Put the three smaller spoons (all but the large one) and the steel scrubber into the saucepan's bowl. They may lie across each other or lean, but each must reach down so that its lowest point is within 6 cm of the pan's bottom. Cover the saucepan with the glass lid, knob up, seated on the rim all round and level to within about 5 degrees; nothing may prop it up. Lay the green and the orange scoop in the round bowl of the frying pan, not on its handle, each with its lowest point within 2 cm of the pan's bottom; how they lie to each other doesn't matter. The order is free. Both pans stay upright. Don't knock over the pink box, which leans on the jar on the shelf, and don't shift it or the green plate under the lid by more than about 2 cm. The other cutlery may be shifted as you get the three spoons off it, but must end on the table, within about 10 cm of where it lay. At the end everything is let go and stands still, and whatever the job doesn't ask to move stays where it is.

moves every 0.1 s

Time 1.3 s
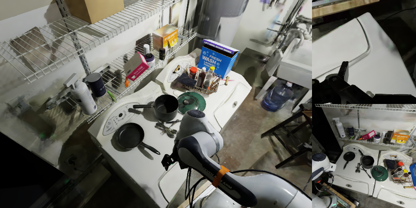C551 R525707311482593469409472468084e611641238

R500505514503499500500
R501510529506498500500
R502512536508498500500
R504515543509497499500
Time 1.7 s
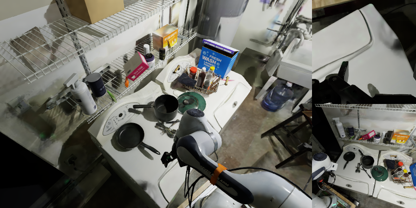C551 R524709316482595474410473466084e610640239

R504516547510496499500
R505517551511496499500
R504513541509496499500
R505513542509496499500
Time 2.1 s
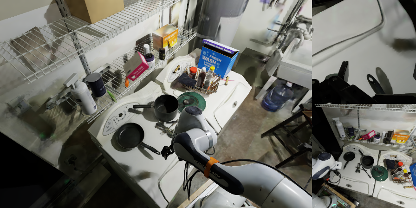C551 R524714328483597482411477462084e606636243

R505513545510496499500
R505513550511496499500
R505511541508497499500
R504512542508497499500
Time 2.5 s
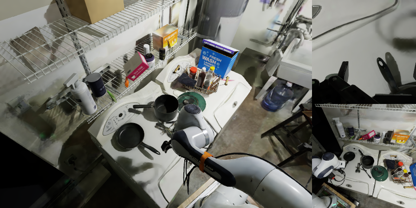C551 R525718340483598490412480458084e602633247

R504512546510496499500
R504512551511496499500
R505510542509496499500
R505510543509496499500
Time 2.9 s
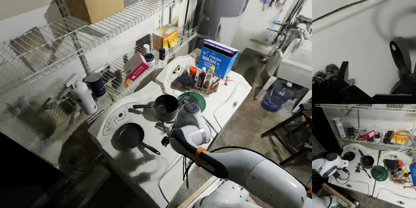C551 R525722351483598499413484454084e599630252

R504510547510496499500
R504511552511496498500
R504509543509496498500
R504511544509496498500
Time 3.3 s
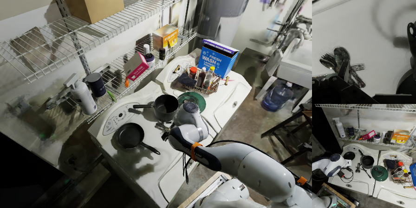C551 R525725363483598507414488451084e595628258

R504511548509496498500
R504511551510496498500
R504510544509496498500
R504509540508496498500
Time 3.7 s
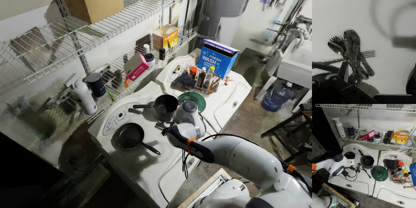C551 R525729374483597515415493448084e590626265

R504507536507496498500
R504505533507497499500
R504504530506497499500
R504503526506497499500
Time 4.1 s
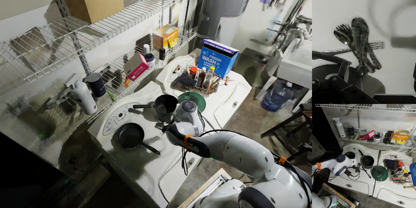C551 R525732381482596520416495446084e587625270

R504502523505497498500
R503501521504498498500
R503500519504498498500
R503500519504498499500
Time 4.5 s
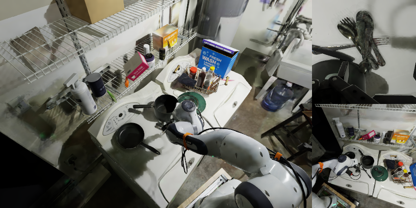C551 R525733385482596522416497445084e585625273

R504500519504498499500
R504500516504498499500
R504499513503498499500
R503498511503498498500
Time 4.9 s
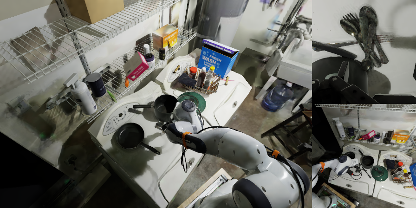C551 R525734387482596524417498445084e585625275

R503497509502498499500
R503497509502498499500
R503497508
R503498507
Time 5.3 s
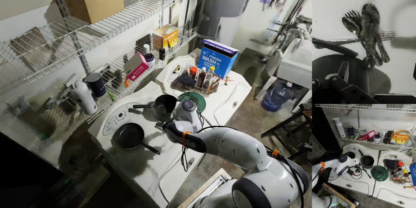C551 R525733388482595524417499444084e584625275

R502499505
R501500503
R501500501
hold
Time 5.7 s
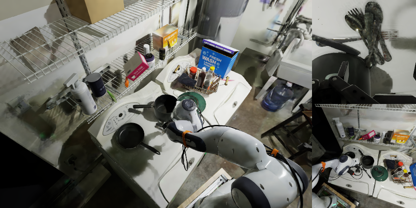C551 R526733389483595525418500443084e584625276

hold
hold
R497513506500501500460
R494526512500501500460
R494530513500501500460
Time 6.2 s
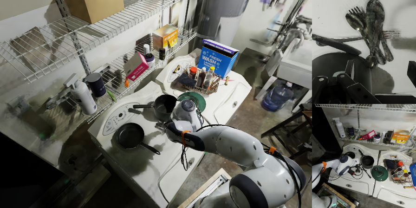C551 R525736391483595526418501443066e582625278

R492538516499501500463
R490541518499500500473
R487542520499500501482
R487532516499501501492
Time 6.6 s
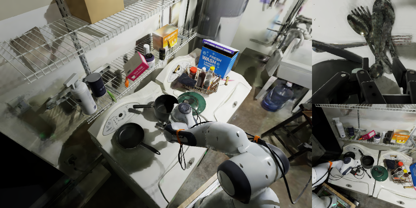C551 R524747396484595526418502443033e576626288

R487529514
R488525512
R489523511
R490520509
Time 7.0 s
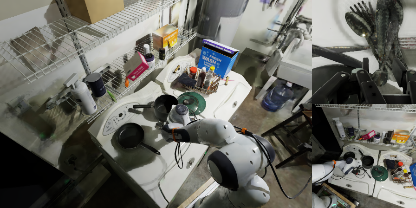C551 R523755399485595526418502443034e571628296

R491518507
R491514505
R491512503
R491510502
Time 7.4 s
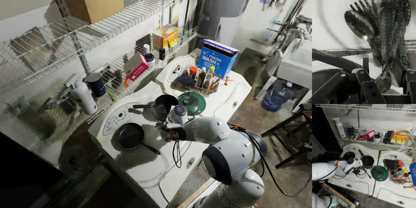C551 R522760401485595526418502443034e568630300

R491509502
R491509501
R492511500
R493510498
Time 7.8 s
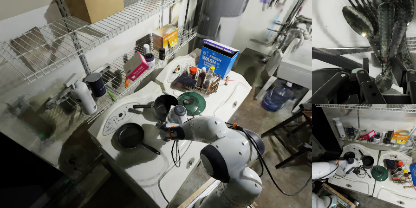C551 R521761403484595527418502443034e567630302

R494510497
R494509496
R495509496
R495509496
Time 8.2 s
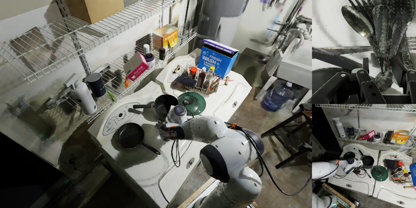C551 R521761403484595527418502443034e567630302

R495509496
R495509496
R495509496
R495509496
R495509496
R495509496
R495509496
R495509496
R498502497
R501495498
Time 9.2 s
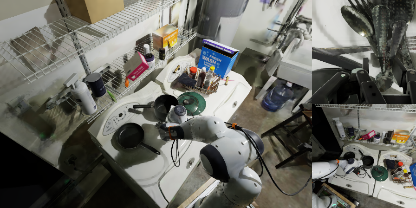C551 R521761403484595527417502444034e567630302

R501491496
R500488494
R500488494
R501489493
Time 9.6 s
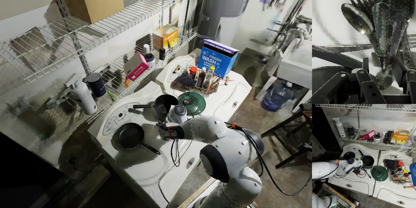C551 R521760404483595527417502444034e567630302

R501490493
R501491492
R501491492
R501491492
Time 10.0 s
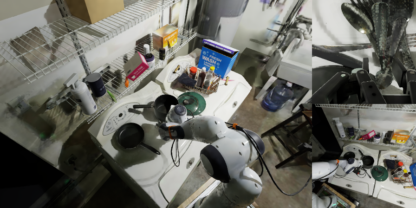C551 R521759403483595527417501444034e567630301

R501492493
R501494494
R501497496
R500500496
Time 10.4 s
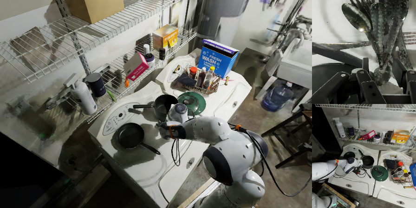C551 R521757402483595525418501443034e569629300

R500502497
R500503498
R500502499
hold
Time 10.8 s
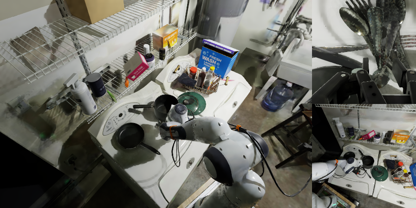C551 R521758401484595525417500444034e569629299

hold
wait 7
R498503503501495501500
R496507503500490501500
R495510503500491501500
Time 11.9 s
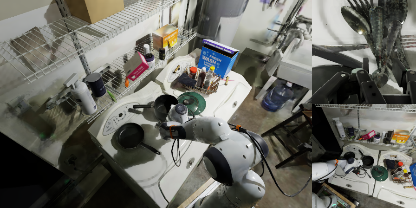C551 R521758401482595525419500441034e569629299

R495513504500493501500
R495512505500496500500
R495513506
R495513507
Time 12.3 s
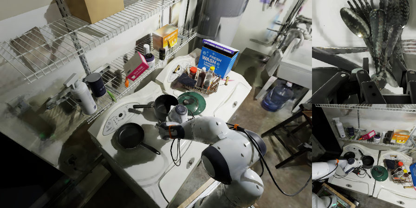C551 R520760401482595524421501439034e568630301

R495511507
R495511508
R495511509
R495509508
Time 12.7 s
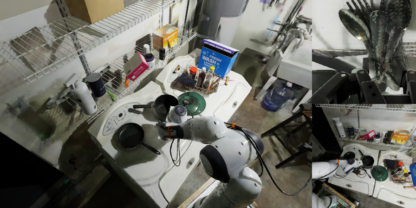C551 R520762401482595524421501438034e567630302

R495508508
R496506507
R496505507
R496504507
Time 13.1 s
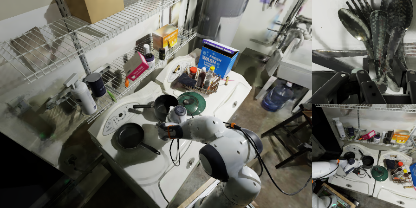C551 R520762401482595524421501438034e566631303

R496504507
R497504506
R499504505
R500503503
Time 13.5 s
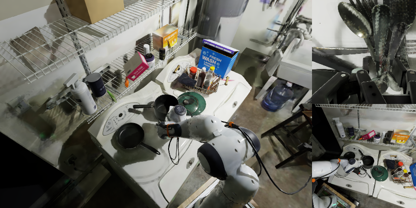C551 R519763403481595524422500437034e565631304

hold
hold
hold
hold
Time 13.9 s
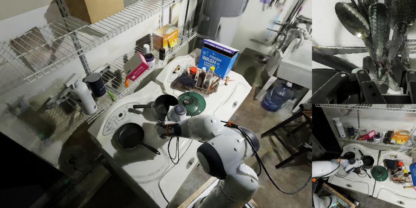C551 R519764403481595524422500437034e565632305

hold
R501500499500500500467
R501500499500500500467
R501500498500500500470
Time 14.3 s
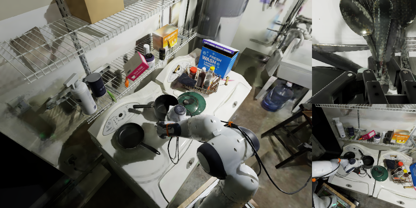C551 R518763404481595524422501437018e565632305

R503502497499500500480
R503502497499500500486
R503502497499500500486
R503502497499501500486
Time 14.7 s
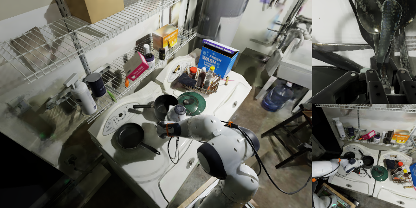C551 R518763404481595524422500437015e565632305

R503502497
R503502497
R503502497
R503502497
R501490493
R500477489
R499459488
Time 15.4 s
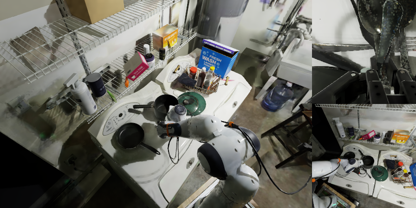C551 R519762403481595524422500437014e566631303

R498441487
R496427489
R497420490
R498420492
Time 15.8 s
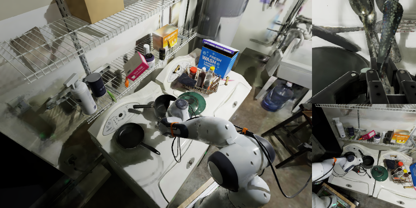C551 R518746402480595524423500437014e572627294

R499421494
R500443496
R500463497
R501481498
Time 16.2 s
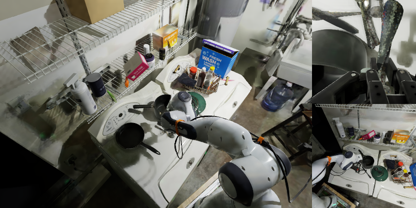C551 R518731401479595524423499436014e578625286

R500490499
R500491500
R500491500
R499491500
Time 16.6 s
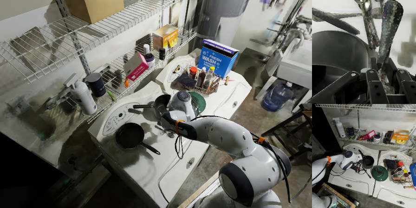C551 R518731400480595524422500437014e578625285

R498492500
R498494499
R498497499
R499499499
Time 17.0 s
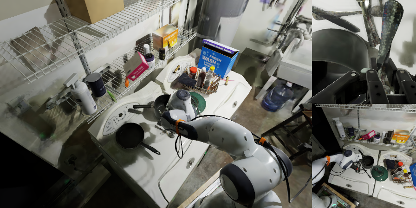C551 R518729401481595524422500438014e578625285

hold
hold
hold
R501499514498496498490
R501498529497492496490
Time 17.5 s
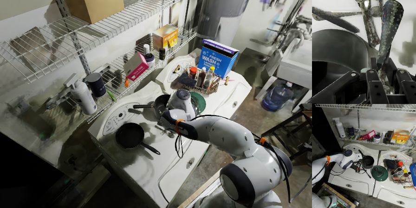C551 R518728401481596523422500437014e578625286

R501498533497491496490
R500500544497489496490
R498503549496488495490
R497503553495487495490
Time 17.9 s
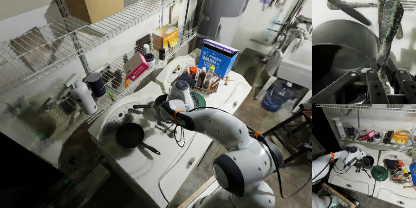C551 R520726410485597519428502431014e574627293

R495503557494486495490
R495504559493485496490
R494504560493485497490
R494514559494485497490
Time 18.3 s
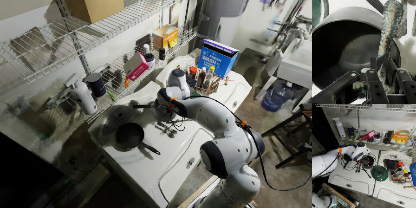C551 R521724424490599512437503423014e567632306

R493524557494486498490
R492529549494487499490
R491540537496491500490
R490547527497493502490
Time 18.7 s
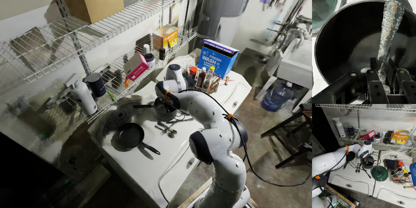C551 R522731435495600507444503417014e561640318

R490552517498495503490
R490550513499496504490
R491545512501497505490
R491539511502498505490
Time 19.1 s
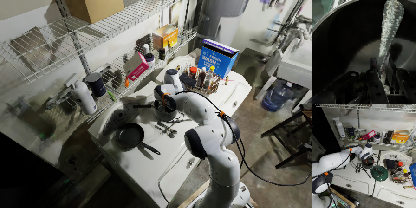C551 R521744437497600504445501416014e558644324

R492534509502498506490
R493527507502498506490
R493524505501498506490
R494521505501498505490
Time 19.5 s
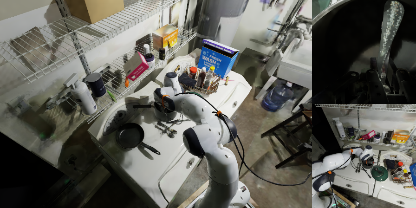C551 R521750438496600504445501417014e557646326

R493520505502497505490
R493520505502497505490
R493521504502498506490
R494521504502498506490
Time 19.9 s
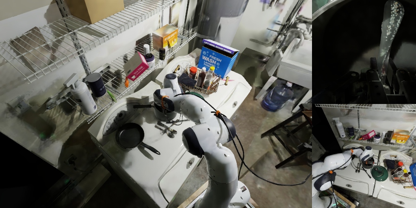C551 R521753438496600504445501416014e556647327

R494520504501498506490
R495516504501498505519
R494513504502498505519
R494511504502498505519
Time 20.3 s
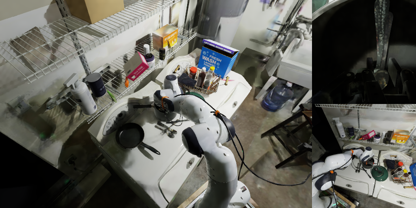C551 R521755438496600504445501416027e556648328

R494510504502498505509
R494511503501498505500
R494511503501498505500
R496510503501498504500
